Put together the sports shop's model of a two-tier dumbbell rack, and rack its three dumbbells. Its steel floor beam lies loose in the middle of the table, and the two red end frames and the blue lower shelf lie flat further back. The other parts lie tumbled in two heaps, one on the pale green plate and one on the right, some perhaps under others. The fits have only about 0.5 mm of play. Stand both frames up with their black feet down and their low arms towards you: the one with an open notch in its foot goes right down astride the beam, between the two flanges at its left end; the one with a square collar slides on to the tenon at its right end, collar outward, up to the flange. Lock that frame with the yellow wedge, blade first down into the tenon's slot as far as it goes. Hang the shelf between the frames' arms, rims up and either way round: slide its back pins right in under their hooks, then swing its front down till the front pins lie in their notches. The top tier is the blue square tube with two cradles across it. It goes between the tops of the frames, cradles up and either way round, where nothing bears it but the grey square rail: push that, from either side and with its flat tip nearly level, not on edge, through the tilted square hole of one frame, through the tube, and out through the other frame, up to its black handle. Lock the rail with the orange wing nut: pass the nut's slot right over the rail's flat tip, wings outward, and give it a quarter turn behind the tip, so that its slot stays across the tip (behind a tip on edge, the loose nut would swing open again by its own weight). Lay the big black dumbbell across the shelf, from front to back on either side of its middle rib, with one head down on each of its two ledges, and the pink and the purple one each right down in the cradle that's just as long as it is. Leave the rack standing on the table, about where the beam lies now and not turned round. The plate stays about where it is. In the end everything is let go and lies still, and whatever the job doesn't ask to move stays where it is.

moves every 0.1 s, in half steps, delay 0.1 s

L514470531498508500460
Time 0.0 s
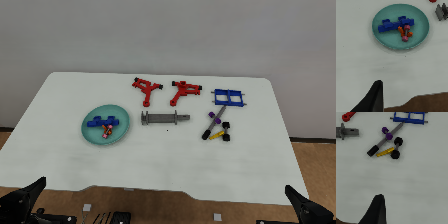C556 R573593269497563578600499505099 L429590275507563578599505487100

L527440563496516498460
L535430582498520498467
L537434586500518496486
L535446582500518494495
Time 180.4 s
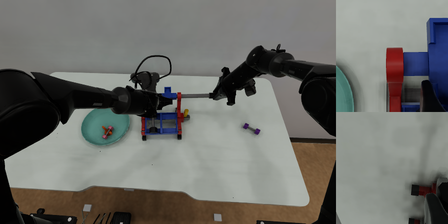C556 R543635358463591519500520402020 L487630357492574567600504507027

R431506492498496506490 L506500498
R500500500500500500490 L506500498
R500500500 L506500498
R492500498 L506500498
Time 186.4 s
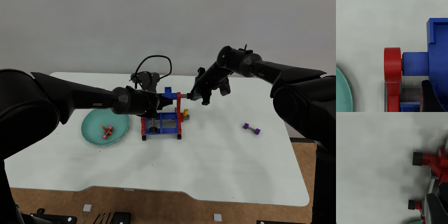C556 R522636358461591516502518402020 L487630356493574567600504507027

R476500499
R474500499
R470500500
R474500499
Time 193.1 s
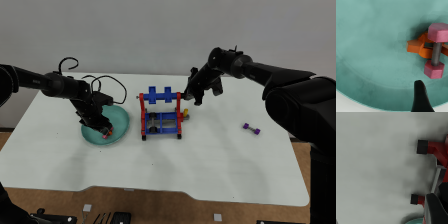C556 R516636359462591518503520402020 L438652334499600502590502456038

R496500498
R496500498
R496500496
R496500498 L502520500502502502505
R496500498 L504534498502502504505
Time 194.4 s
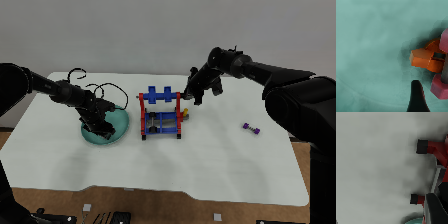C556 R516636359462591518503520402020 L439661334497600503591504459042

R496500498 L500518494
R496500498 L500512494
R496500498 L500506494
R496500496 L500504494
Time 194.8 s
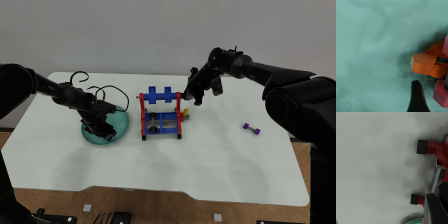C556 R516636359462591518503520402020 L439663334497600503591504459042

R496500496 L500504494
R496500498 L500504494
R498500498 L500504496
R496500498
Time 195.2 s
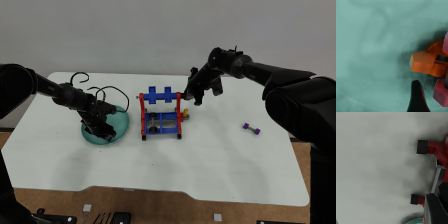C556 R516636359462591518503520402020 L439664333497600503591504458042

R496500496
R496500496
R496500496 L500500498500500500460
R498500498 L500500500500500500460
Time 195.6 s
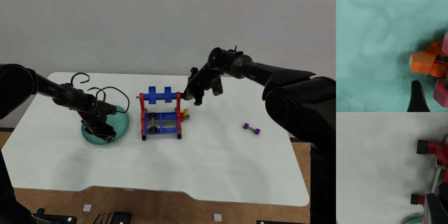C556 R516636359462591518503520402020 L439664333497600503590504458035

R498500498 L500500500500500500473
R496500496 L500500500500500500481
R496500496 L500500500500500500481
R496500498 L500500500500500500481
R496500498
R496500496
R496500498
R498500498
R498500496
R496500496
R498500498
R496500498
R496500498 L502476498
R496500496 L504452496500498500490
R498500496 L529434478496488500490
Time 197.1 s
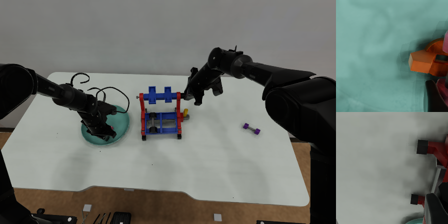C556 R516636359462591518503520402020 L439663333497600503590505457021

R496500498 L554426465492478500490
R496500496 L570444452488470503490
R496500496 L573462446486468503490
R496500498 L562478453488470503490
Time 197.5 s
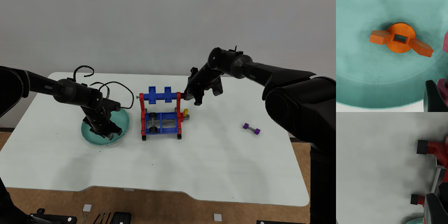C556 R516636359462591518503520402020 L447654328495600499594504466021

R498500498 L558494453488470503490
R498500496 L556504453490470503490
R496500496 L554508455490472503490
R496500498 L538510464490478503490
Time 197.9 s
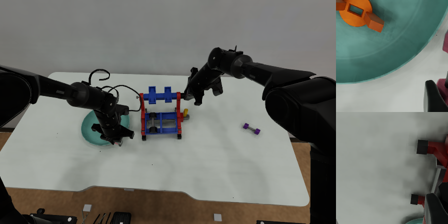C556 R516636359462591518503520402020 L457654322493600494598505480021

R496500498 L525518475492484500490
R496500496 L517522483494488500490
R496500496 L515524489496490500490
R498500498 L516522493498492498490
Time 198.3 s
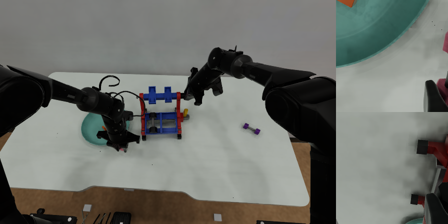C556 R516636359462591518503520402020 L460657317492599489599507487021

R496500498 L516518497500492498490
R496500496 L514516499500492498490
R496500496 L514514497500492498490
R496500498 L514514497500494498490
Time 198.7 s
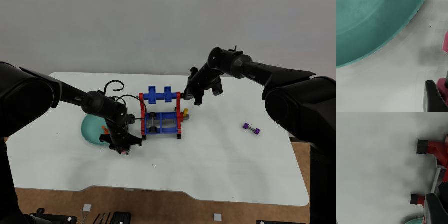C556 R516636359462591518503520402020 L461661316492599488599507489021

R498500498 L514512499502494498490
R496500498 L512508501
R496500496 L508502502
R496500496 L504500500
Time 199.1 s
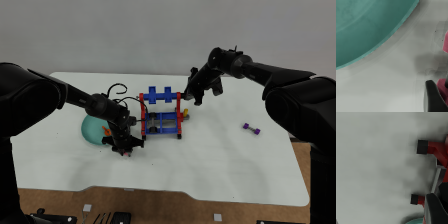C556 R516636359462591518503520402020 L463663316492599489599507491021

R496500496 L504498502
R496500496 L504498500
R496500496 L504498500
R496500496 L504498500
R496500496
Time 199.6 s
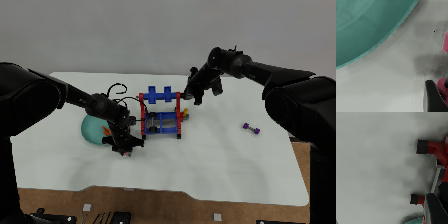C556 R516636359462591518503520402020 L463663316493599489599506492021

R498500498
R496500496
R496500496
R498500496 L500504502
R496500496 L500510500498500498490
R496500496 L502516500
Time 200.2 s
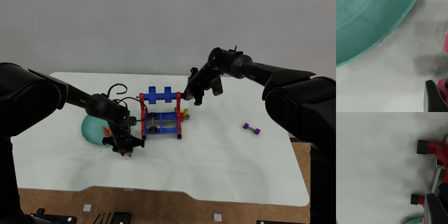C556 R516636359462591518503520402020 L463663316493599488600506492021

R496500496 L500518500
R498500496 L500512504
R498500496 L498506506
R496500496 L498502506
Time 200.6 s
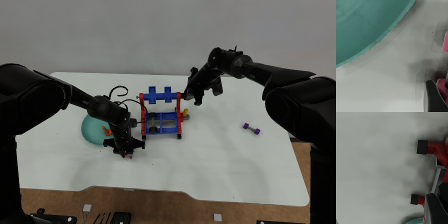C556 R516636359462591518503520402020 L464665315493599487600506493021

R496500496 L498502506
R498500496 L498502506
R498500496 L498502506
R498500496 L500500506
R496500496 L500500506
R496500498 L500500504
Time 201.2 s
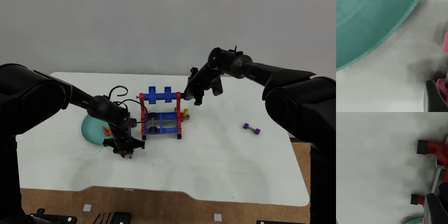C556 R516636359462591518503520402020 L463666315494599487600505493021

R498500496
R498500496
R496500496
R498500496 L498500494498500500518
R498500496 L493502486494500502518
R496500496 L496484494496500502514
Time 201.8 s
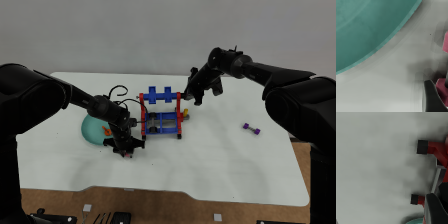C556 R516636359462591518503520402020 L463666316494599487600505493030

R498500498 L498468506500500500500
R498500496 L480446507504500504500
R496500496 L460432510508502508500
R496500496 L435446514515506511500
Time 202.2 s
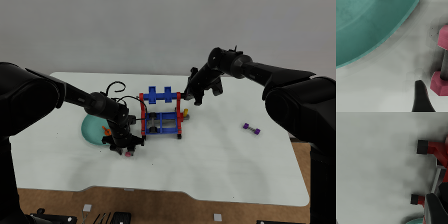C556 R516636359462591518503520402020 L463661317494599489600505493037

R496500498 L415468515519508515500
R498500496 L409484515523508515500
R496500496 L411488525529512512500
R496500496 L414486531533516510500
